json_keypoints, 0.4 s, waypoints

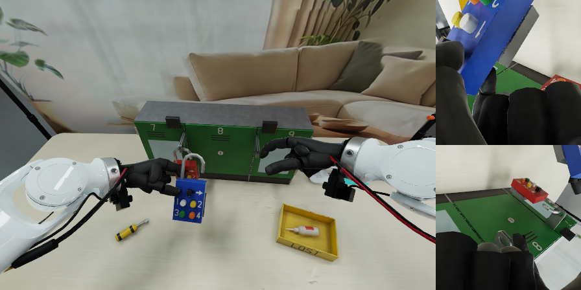R 439 -134 257, -13 92 -36, -89 5 45, 72, tips -32 -106 204, -28 -197 198, -20 -127 109, -5 -129 101, 11 -124 92. L 417 82 216, -28 -93 -26, 78 -6 -63, 21, tips -21 121 189, -25 152 183, -34 122 110, -15 126 105, -3 128 97. Camera 161 -12 613, 71 1 -70, 0 -100 -1
{"right": {"points": [455.1, -245.0, 300.4, 480.5, -136.6, 236.1, 398.4, -132.0, 277.4], "thumb": [-32.2, -106.4, 204.1], "index": [-28.4, -196.5, 198.2], "middle": [-19.8, -126.9, 109.2], "ring": [-4.9, -128.9, 101.0], "little": [11.0, -124.3, 92.3]}, "left": {"points": [450.6, 193.1, 246.5, 432.8, 80.8, 203.0, 401.3, 83.3, 228.4], "thumb": [-21.1, 121.0, 188.7], "index": [-24.5, 152.1, 182.9], "middle": [-33.5, 122.3, 109.9], "ring": [-14.7, 126.0, 104.5], "little": [-2.8, 128.1, 97.1]}}

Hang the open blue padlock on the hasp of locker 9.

{"right": {"points": [421.0, -230.2, 247.6, 454.2, -114.3, 209.8, 386.9, -108.6, 251.2], "thumb": [-25.4, -113.3, 202.4], "index": [-21.9, -190.0, 197.6]}, "left": {"points": [453.8, 167.2, 247.4, 427.8, 55.5, 210.7, 412.2, 56.8, 223.2], "thumb": [-21.4, 121.2, 188.7], "index": [-24.7, 152.4, 183.1], "ring": [-14.8, 126.0, 104.5]}}
